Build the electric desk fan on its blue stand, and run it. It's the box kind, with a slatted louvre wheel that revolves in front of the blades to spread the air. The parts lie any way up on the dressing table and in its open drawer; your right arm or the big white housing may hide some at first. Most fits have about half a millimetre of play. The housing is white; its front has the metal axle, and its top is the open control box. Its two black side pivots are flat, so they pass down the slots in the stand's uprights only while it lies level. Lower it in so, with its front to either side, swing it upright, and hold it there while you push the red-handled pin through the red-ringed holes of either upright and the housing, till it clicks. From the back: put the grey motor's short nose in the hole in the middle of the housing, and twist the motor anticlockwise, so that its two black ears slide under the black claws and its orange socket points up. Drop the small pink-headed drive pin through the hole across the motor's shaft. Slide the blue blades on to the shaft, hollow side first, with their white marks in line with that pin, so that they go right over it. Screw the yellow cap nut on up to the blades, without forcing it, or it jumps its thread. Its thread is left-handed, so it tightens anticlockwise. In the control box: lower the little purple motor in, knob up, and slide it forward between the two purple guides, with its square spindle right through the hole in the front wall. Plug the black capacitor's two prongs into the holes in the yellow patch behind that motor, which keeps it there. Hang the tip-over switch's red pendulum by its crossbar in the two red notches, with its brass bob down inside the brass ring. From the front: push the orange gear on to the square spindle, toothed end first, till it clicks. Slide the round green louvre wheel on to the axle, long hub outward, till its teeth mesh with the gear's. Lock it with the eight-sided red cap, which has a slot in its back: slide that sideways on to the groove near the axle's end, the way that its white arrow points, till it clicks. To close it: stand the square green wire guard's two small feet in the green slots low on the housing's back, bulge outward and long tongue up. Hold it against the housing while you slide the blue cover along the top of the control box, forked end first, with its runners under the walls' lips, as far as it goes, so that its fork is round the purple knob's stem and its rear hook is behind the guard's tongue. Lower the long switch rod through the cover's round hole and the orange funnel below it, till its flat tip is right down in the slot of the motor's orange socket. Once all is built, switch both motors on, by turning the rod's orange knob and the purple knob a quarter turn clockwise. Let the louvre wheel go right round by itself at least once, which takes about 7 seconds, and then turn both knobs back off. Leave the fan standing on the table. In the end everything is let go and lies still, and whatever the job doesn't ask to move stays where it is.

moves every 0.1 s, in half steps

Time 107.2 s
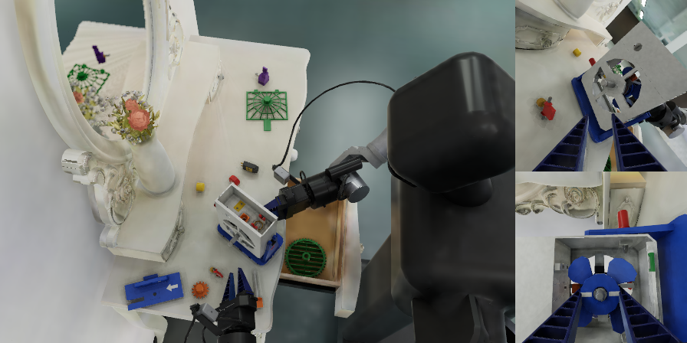C560 R490759360406498465497600502046e599717415 L481761328490514598567428517031e521697237

R493500491
R493500491
R495500493
R497500496
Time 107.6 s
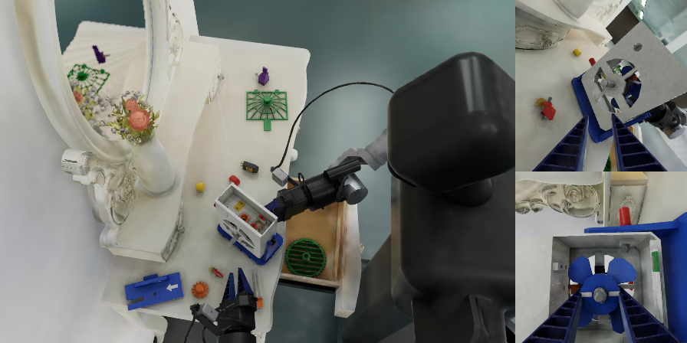C560 R489759359406498465497600502046e599718414 L481761328490514598567428517031e521697237

hold
hold
hold
R500502498500498502516
R500502498500498502516
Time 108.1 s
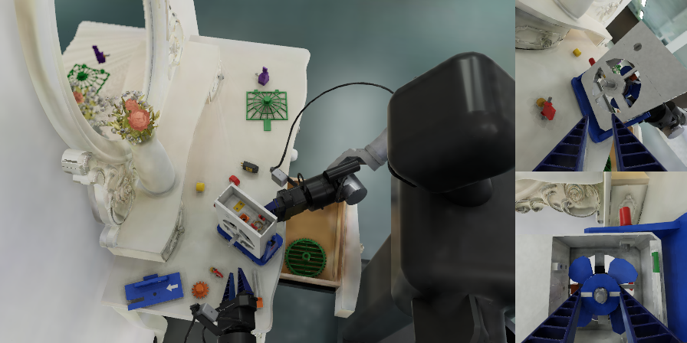C560 R489759359407497465496600503053e598718414 L481761328490514598567428517031e521697237

R500502500500500500513
hold
hold
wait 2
R519500507
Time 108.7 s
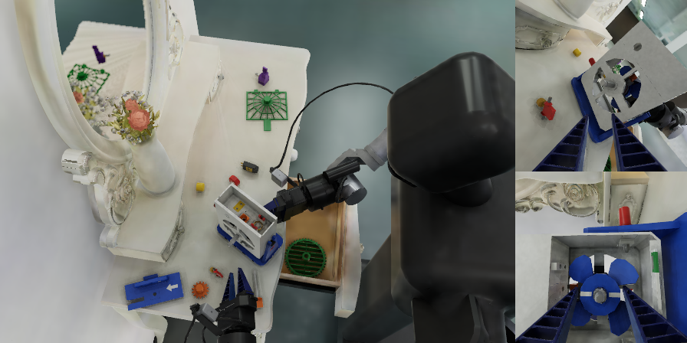C560 R489759359406497465496600502060e599717414 L481761328490514598567428517031e521697237

R539500514
R547504525497502496500
R547504529493502493500
R515502542483506484500
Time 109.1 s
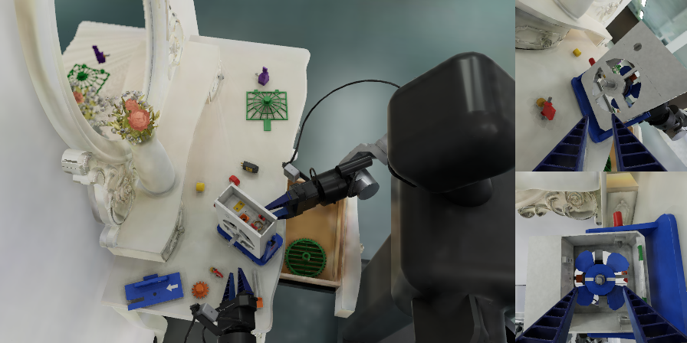C560 R497760365406500467501600498060e604714418 L481761328490514598567428517031e521697237

R480502554478508475500
R462496557478508475500
R462496555478506475500
R460494553478504473500
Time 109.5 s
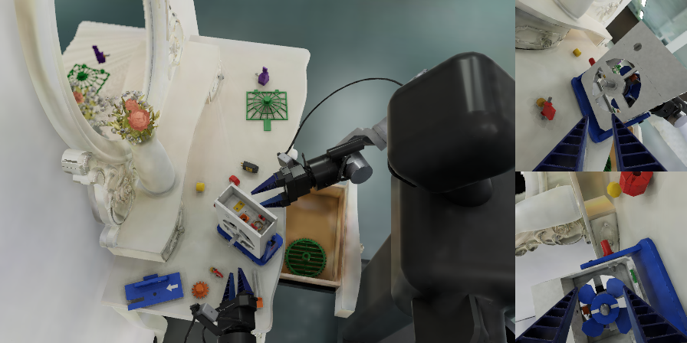C560 R491760376406515471521596480060e603709424 L481761328490514598567428517031e521697237

R456494554478506473500
R456490552478506475500
R457492549479504473500
R457490547481504471500
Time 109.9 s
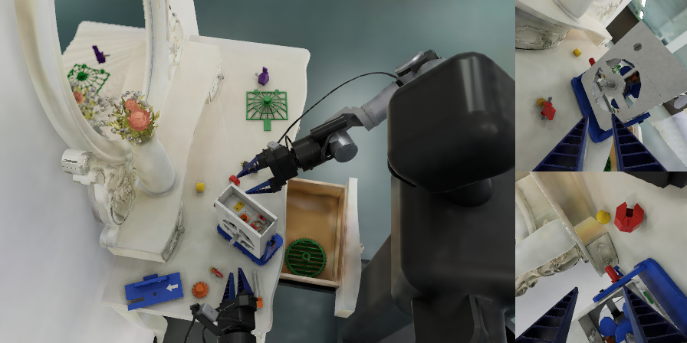C560 R482760388409530471540584463060e597702432 L481761328490514598567428517031e521697237

R459488545481504471500
R462484539481504473500
R463484534483502470500
R468484527483502470500
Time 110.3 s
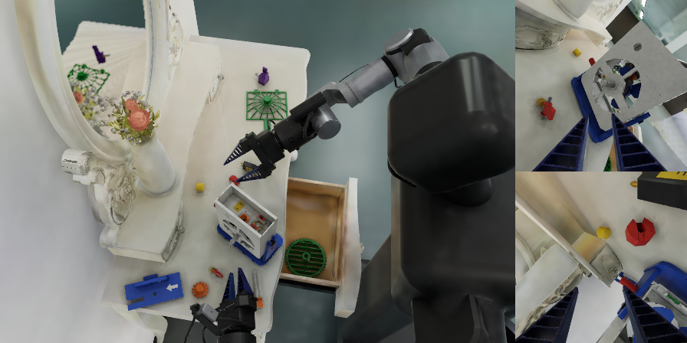C560 R474757395417546468556566450060e587692440 L481761328490514598567428517031e521697237

R472484525485504470500
R479488518487508468500
R478486516489510469500
R477488510487516472500
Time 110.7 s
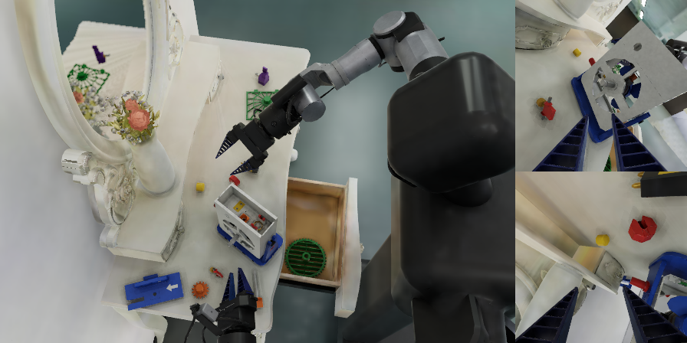C560 R470756399428562468566545439060e579684444 L481761328490514598567428517031e521697237

R475492510490520473500
R475498510490526477500
R474502512491528479500
R476508512491528481500
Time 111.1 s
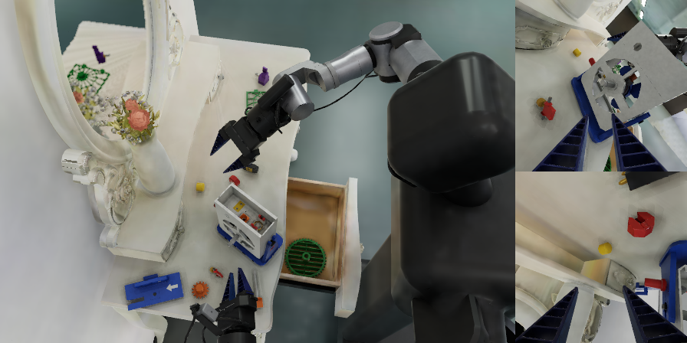C560 R466757402435572476559528424060e575690441 L481761328490514598567428517031e521697237

R474510516493528481500
R476514514493530481500
R474514512493532483500
R477516510493532483500
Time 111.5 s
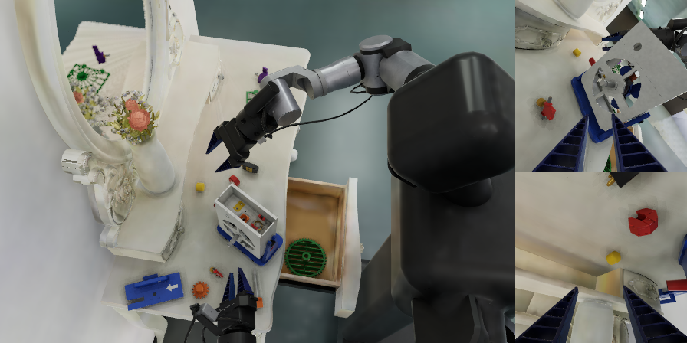C560 R462761404442580486543515411060e568696436 L481761328490514598567428517031e521697237

R476516512493530483500
R477516510493530483500
R479514507493532483500
R480512501493532483500
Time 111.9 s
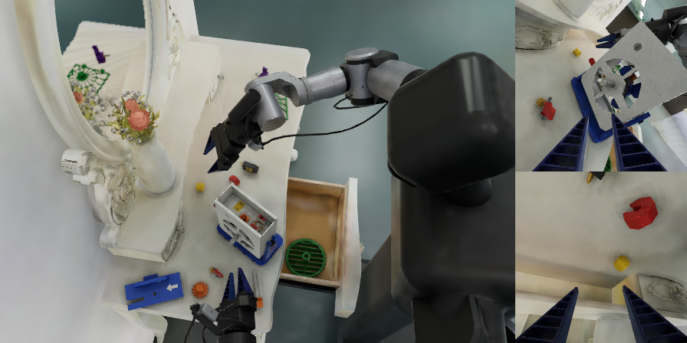C560 R458765406450586493525507403060e561700431 L481761328490514598567428517031e521697237

R481510497493532483500
R486506486495530481500
R490502475497530480500
R494496464499524482500e448506452
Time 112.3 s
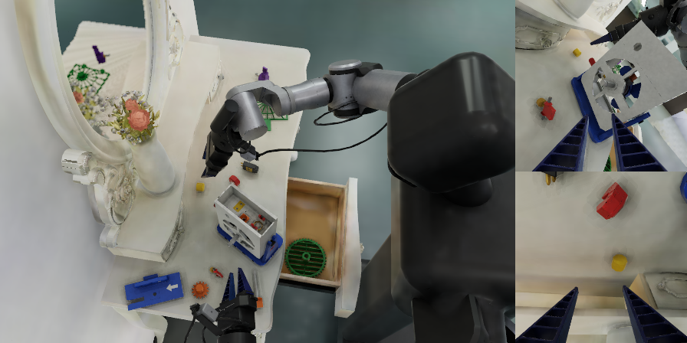C560 R456766402464593501500501400060e549701422 L481761328490514598567428517031e521697237

R500494464501516484500
R501490467500514488500
R500492478501510492500
R498506486501506494500
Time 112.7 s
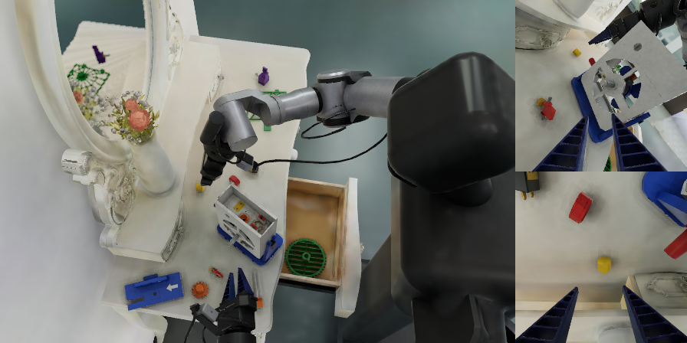C560 R456765396472596504492501400060e542701415 L481761328490514598567428517031e521697237

R495514495
R497514496500504498500
R497510496
R495510497500502498500
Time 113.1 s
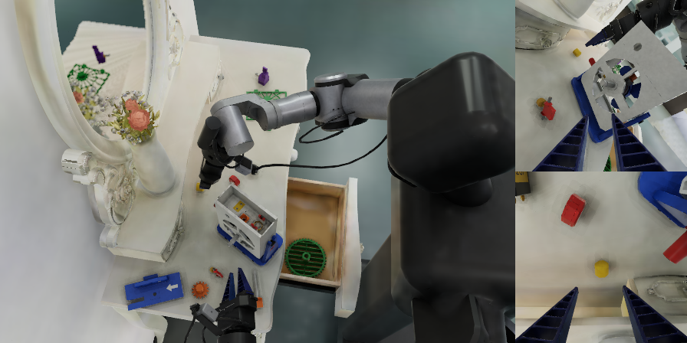C560 R456768395474597504490501401060e541702413 L481761328490514598567428517031e521697237

R495512497501502496500
R495510497502502498500
R498506498
hold
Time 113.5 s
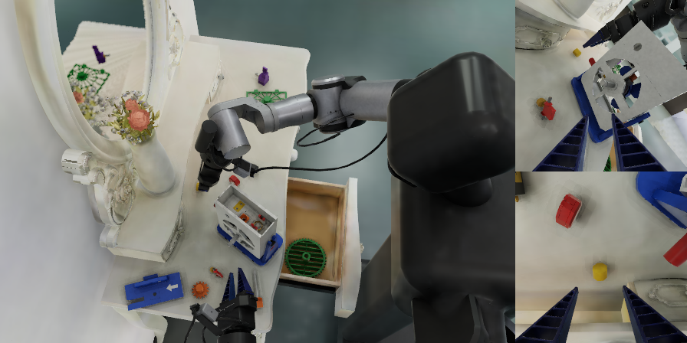C560 R456770394476597505489502401060e539701411 L481761328490514598567428517031e521697237

hold
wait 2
R496516503498500500486
R490534504496498503486
R496526503498500500493
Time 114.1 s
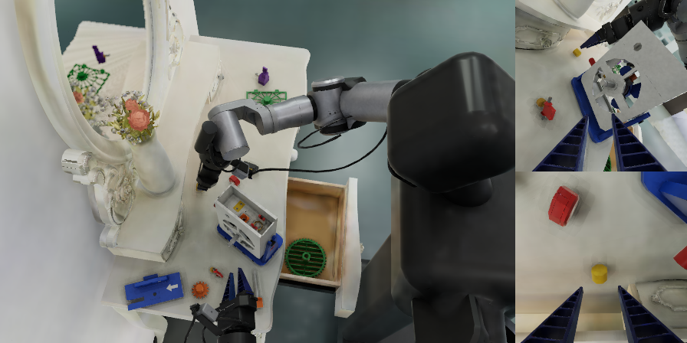C560 R454773394474597503489500401048e539702410 L481761328490514598567428517031e521697237

R500522502
R494522501498500502500
R494524503
R501516504
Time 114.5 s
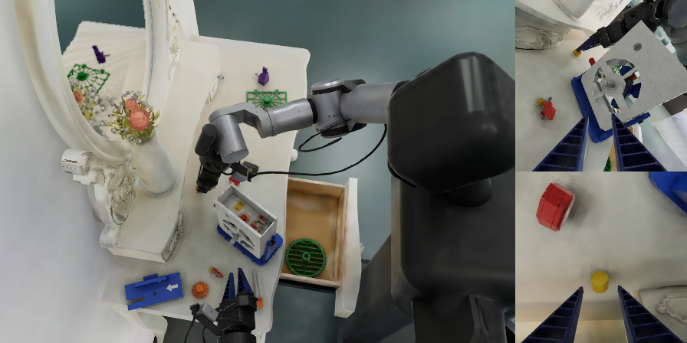C560 R453777395474596502489499401047e540703409 L481761328490514598567428517031e521697237

R500512502
R496514501
R496514501
R496510501
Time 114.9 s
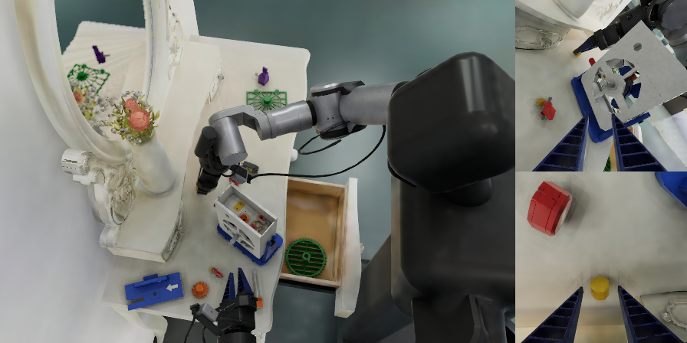C560 R453780395474597502489499401047e539704408 L481761328490514598567428517031e521697237

R496510501
R496512501
R498508500
hold
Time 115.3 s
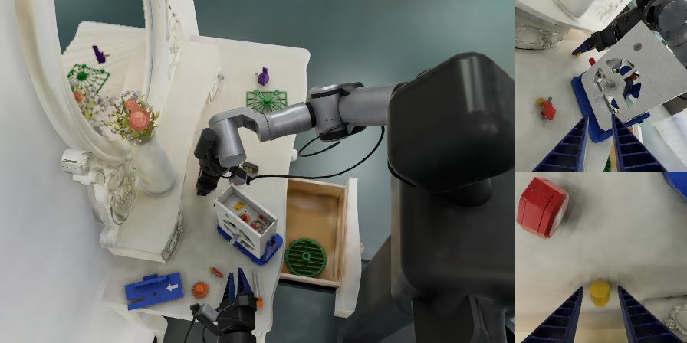C560 R452782395474597502489499401047e539704407 L481761328490514598567428517031e521697237

hold
hold
hold
R498500500500498500460
R498500500500498500460
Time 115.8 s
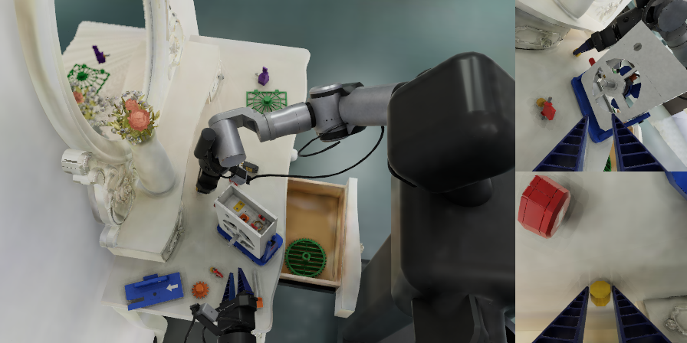C560 R452782395474596502490500401028e539704407 L481761328490514598567428517031e521697237

R500498500500500500468
R500498500500500500478
R500498500500500500478
R500500500500500500478
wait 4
R502478502 L498484511502500498505
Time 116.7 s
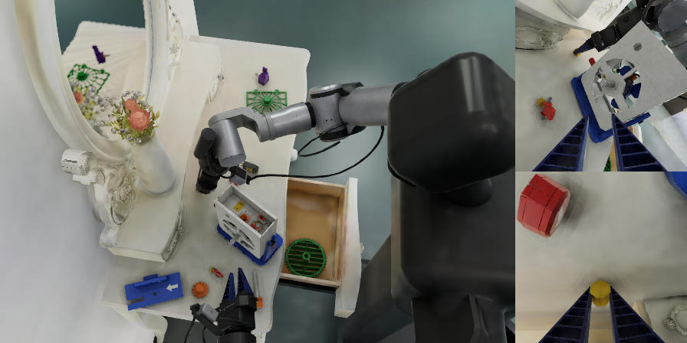C560 R452781395474597502490500401024e539703408 L481760328490514598566427517032e521697237

R502458502 L493468519501502496505
R505444507502490502490 L488452526503504493500
R510436513505480505490 L487446530503504493500
R513434518505472507490 L489444532503504493500
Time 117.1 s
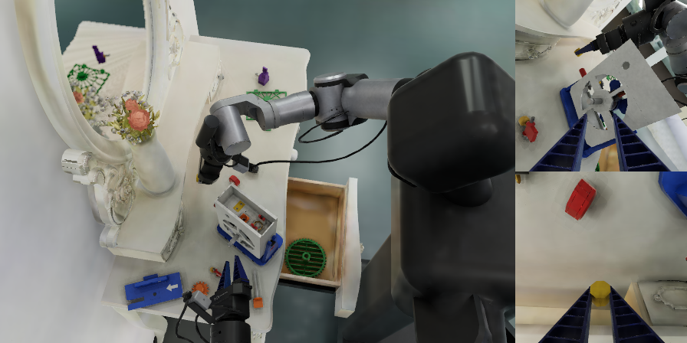C560 R453771397472596503497502400024e541701413 L479752333492513599564424515036e518693236

R517436518507464507490 L489444532505504491500
R517436520509464509490 L487444532505504491500
R517438520507466509490e531488540 L487444532503504493500
R519438519507464507490e530488536 L487444532503504493500
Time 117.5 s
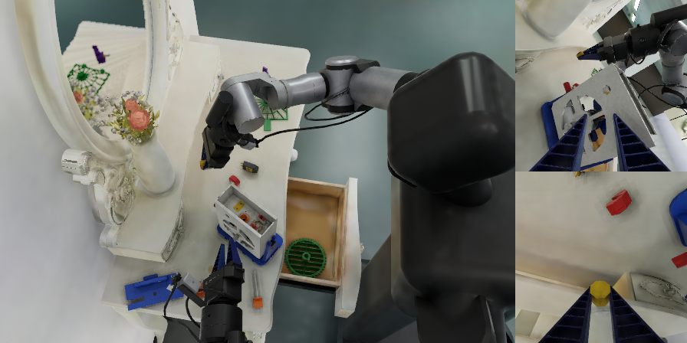C560 R458757401466594499527509404024e547697424 L476739340496510599558419511036e514686238

R520436521507464507490 L489444532505504493500
R517434518507466509490 L487444532505504493500
R518434513509466509490 L487444532503504493500
R519434503509464509490 L489444534503504493500
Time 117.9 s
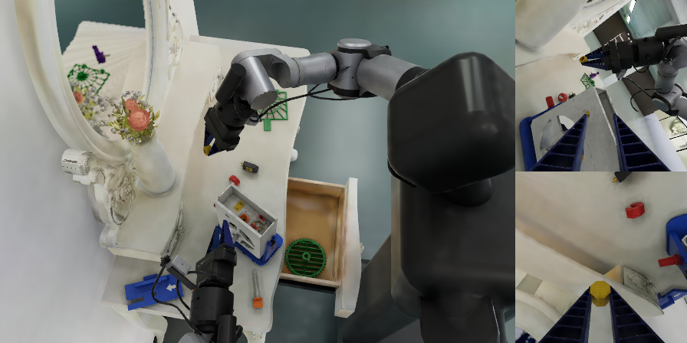C560 R461743404461592495551517416024e552692432 L473727347500508600554416507036e510681241

R516434497507464509490 L489446534505504493500
R516436487507466509490 L489446534505504493500
R515436479509466509490e502484510 L487444532503504493500
R513440468509464507490e494486503 L485442535503504493500
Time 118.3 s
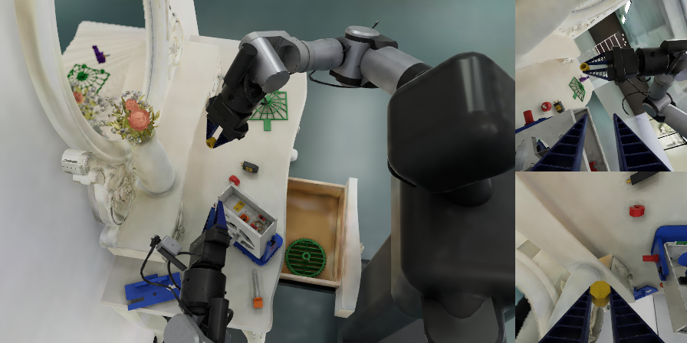C560 R465730400458590490571525434024e554687435 L471716354503505600549413503036e507677245

R508440460507464509490 L485444535505504493500
R507446456507464509490 L487450534505504493500
R507450452509464509490 L489454534503502493500
R506452448509464509490 L493468533
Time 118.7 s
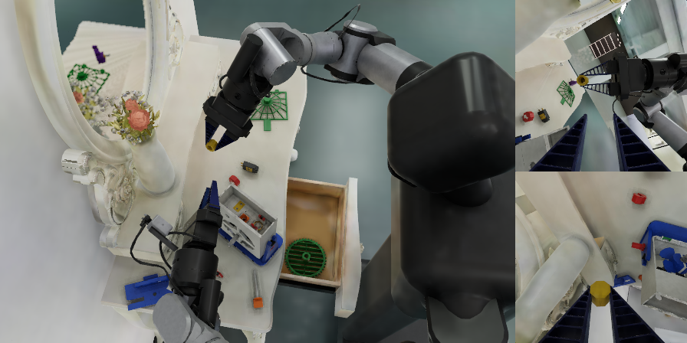C560 R466719390456589484584533457024e551683435 L469706361505502600544410499036e504674250

R506456446507464507490 L495480531
R503474467505480505490 L497492519
R502480473505484505490 L496494513
R505478467507478503490 L496496511
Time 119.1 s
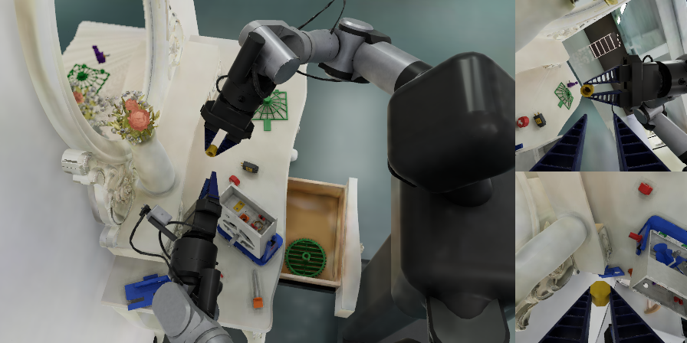C560 R467713383456588480589538474024e547680434 L469705365506502600544410499036e503673252

R505474465505478503490 L498494512
R503484479503486504490 L497496509
R502488486502490502490 L499496504
R503486483502488502490 L496498503
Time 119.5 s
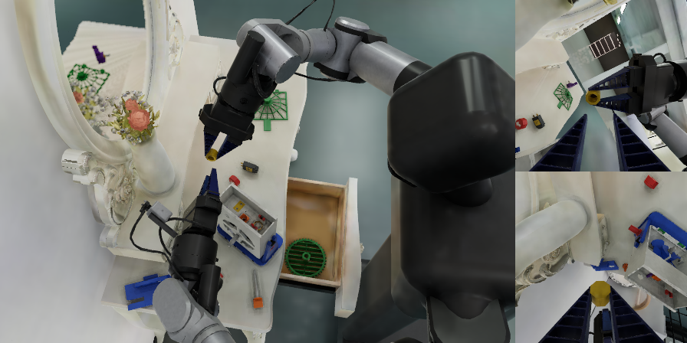C560 R468710379457587478590541484024e545679433 L469704366505502600544410499036e503673253

R501488484502490502490e496482503 L496498503
R502492488502492502490e497482505 L498498502
R501492492502494502490
R501492492500494502490 L498496502
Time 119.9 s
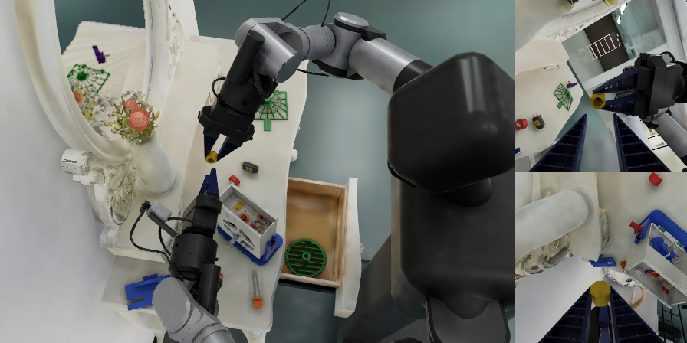C560 R468708376457587476590542490024e544676433 L469704367505502600544410499036e503673254

R502492489502492502490 L498496502
R502490488502492502490 L498498502
R501494492
hold
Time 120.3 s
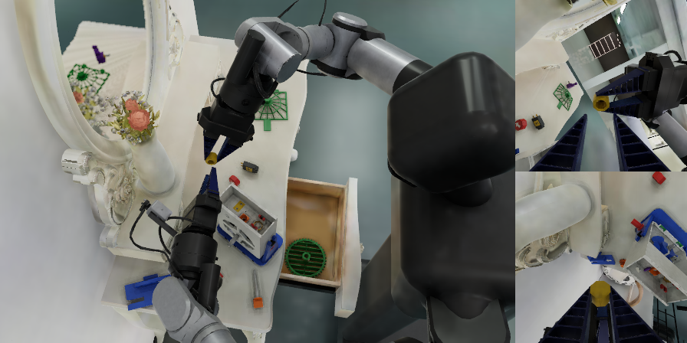C560 R468706374457587475590543494024e543675432 L469704367505502600544410499036e503673254

hold
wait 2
L500498514
L500498528498502500500
L501498520
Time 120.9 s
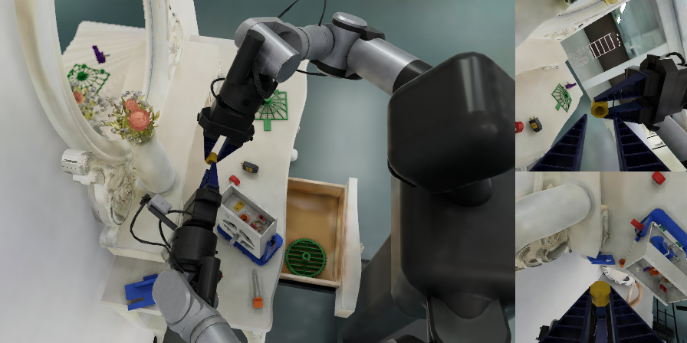C560 R468706374457587475590543495024e543675432 L469704370506502600544410499036e502673256

L500502514
L501504518
L503502520
L500502510
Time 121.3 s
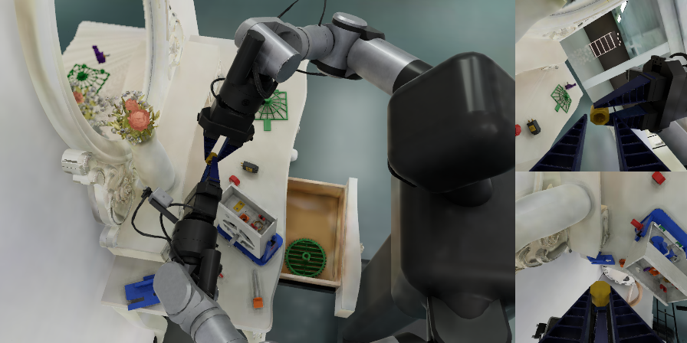C560 R468706374457587475590543495024e543675432 L469704374506503600544410500036e502673259

L499502508
L500500512
L502500514
L500500514
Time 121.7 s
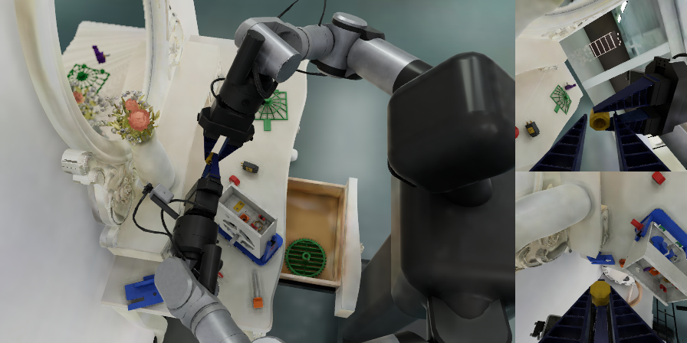C560 R468706374457587475590543495024e543675432 L469704376506503600544410500036e502674261

L500500510
L499500506
hold
hold
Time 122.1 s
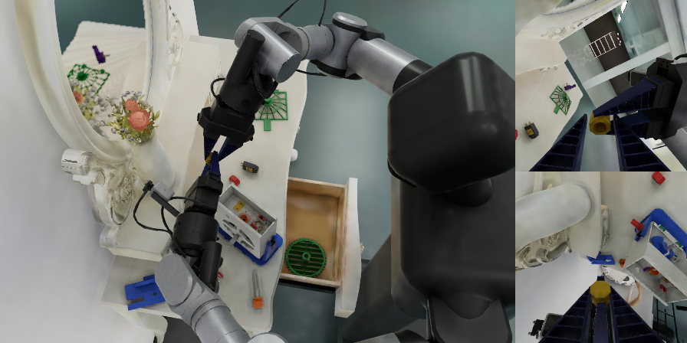C560 R468706374457587475590543495024e543675432 L469704377506503600544410500036e502674262

hold
L500500500500500500464
L500500500500500500464
L500500500500500500477
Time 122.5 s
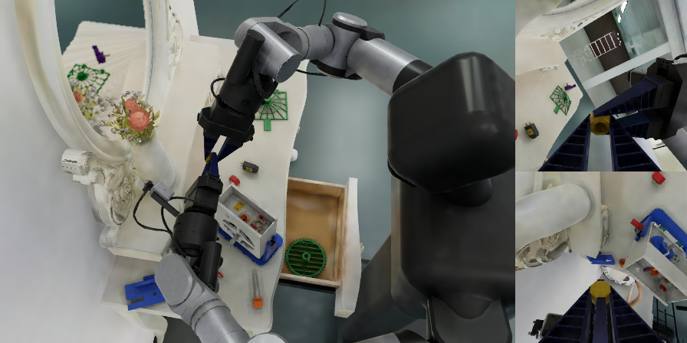C560 R468706374457587475590543495024e543675432 L469704377506503600544410500024e502674261

L500500500500500500477
L500500500500500500477
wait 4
R500500500500500500514 L514500486499502494490
R500500500500500500514 L530500473498506490490
R507484509500502500511 L546502460498510486490
R516468512 L556504455497512484490
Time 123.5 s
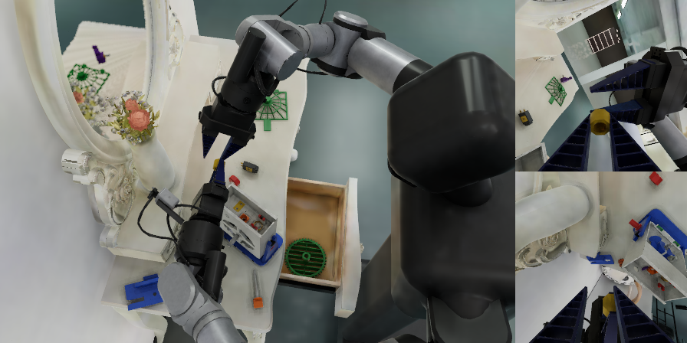C560 R470705375458587475590542494036e543674433 L475704371511503599537407499024e502672256

R529454502 L555504453497512484490
R537450490e511460517 L555504453497510484490
R544454481e511458517 L555504453497510484490
R547462474 L555504453497512482490
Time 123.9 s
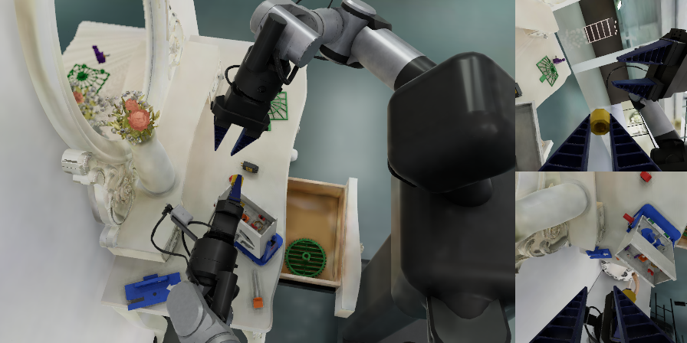C560 R478696372458587475590542493036e546668436 L486704362518503598526404498024e505669247

R546474472490498500500 L555504453497512482490
R542480473480498499500 L555504451497510484490
R537490478471498498500e547514527 L555504451497510484490
R535492478467498497500e555526526 L553502453497510482490
